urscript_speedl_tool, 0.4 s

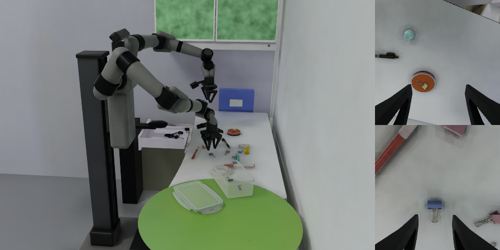R 122 781 1809, 0 100 1, 84 -1 54, 38. L 123 619 2125, 1 100 0, -24 0 97, 60. Camera 815, 0 34 94, 100 0 0

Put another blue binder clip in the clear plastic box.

speedl(in_tool([-0.002, -0.002, 0.030, 0.00, 0.01, -0.02]), a=5) # right
rq_move(145) # right
speedl(in_tool([0.000, 0.000, 0.000, 0.00, 0.00, 0.00]), a=5) # left
rq_move(84) # left
